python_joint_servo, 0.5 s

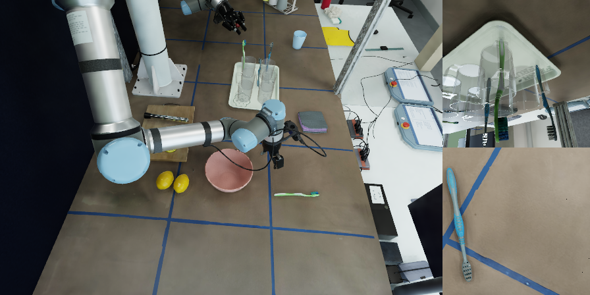R joints 61 -79 86 -63 122 17, 582 -541 81, 14 2 -99, 43 -90 4, 88. L joints -20 -96 -107 -163 -66 153, 435 187 213, 68 -57 -47, 67 74 7, 42. Camera 403 -1121 985, -3 57 -82, 100 7 1
right.servo_j([1.069, -1.371, 1.502, -1.101, 2.130, 0.304])
right.gripper.move(0.088)
left.servo_j([-0.350, -1.670, -1.871, -2.844, -1.160, 2.676])
left.gripper.move(0.042)

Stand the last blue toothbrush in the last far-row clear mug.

right.servo_j([0.926, -1.306, 1.414, -0.852, 2.046, 0.445])
